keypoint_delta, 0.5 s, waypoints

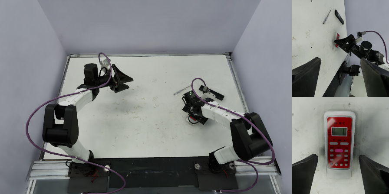R 263 919 448, 34 83 45, 76 4 -65, 77. L -103 754 553, 85 26 45, 35 -93 -11, 79. Camera 950, -1 85 52, 100 2 0

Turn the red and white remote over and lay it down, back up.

R497507500499499504506498499 L500500500498504500502496500
